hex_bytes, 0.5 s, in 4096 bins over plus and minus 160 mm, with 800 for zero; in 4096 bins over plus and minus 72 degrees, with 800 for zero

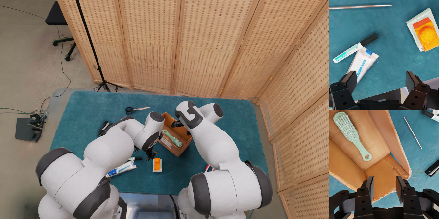R 94 1031 550, -50 84 20, -84 -41 -35, 32. L -96 1103 396, -25 94 -22, 84 10 -54, 68. Camera 1245, 2 84 54, 100 -2 0

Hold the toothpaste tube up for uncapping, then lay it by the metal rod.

800800800800800800A135CC62EB038A8707A6133C
